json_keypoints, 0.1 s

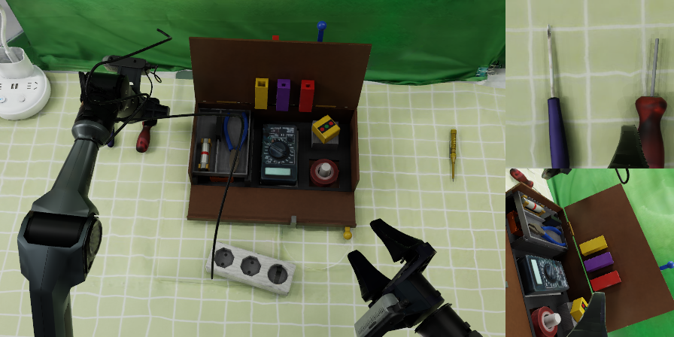R 259 -142 252, 78 60 -16, 41 -31 86, 66. L 552 274 74, 34 -3 -94, -5 -100 1, 46. Camera 11 9 1027, 42 3 -91, 7 -100 0
{"right": {"points": [164.9, -214.1, 270.6, 241.4, -128.6, 214.9, 276.6, -155.5, 289.1]}, "left": {"points": [511.2, 277.4, 187.4, 549.9, 241.4, 74.7, 553.4, 307.3, 74.2]}}

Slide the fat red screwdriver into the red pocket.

{"right": {"points": [152.6, -217.8, 269.8, 230.0, -129.9, 218.9, 258.9, -152.9, 297.8]}, "left": {"points": [511.1, 277.3, 187.3, 549.8, 242.0, 74.7, 553.1, 306.4, 74.0]}}
